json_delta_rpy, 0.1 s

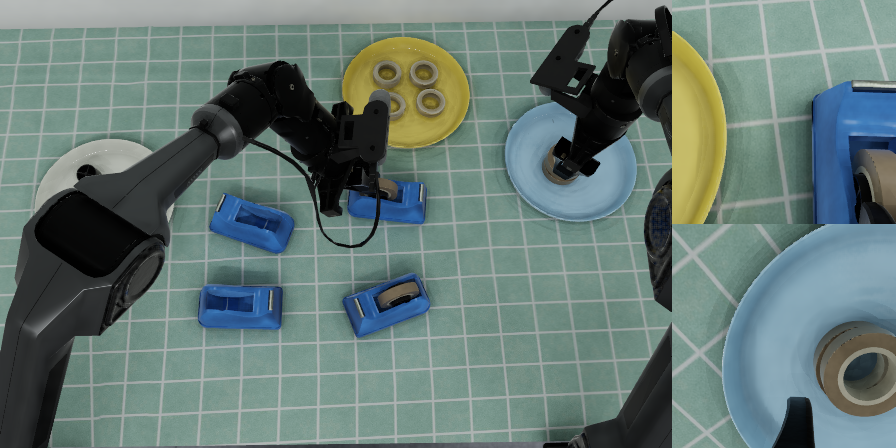R 398 -347 76, 4 0 -100, 79 -61 3, 72. L 360 -73 60, -7 -58 -81, -99 13 -1, 12. Camera -1 0 858, 35 -3 -93, -3 -100 3

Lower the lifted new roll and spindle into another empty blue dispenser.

{"left": {"grip": 0.00}}
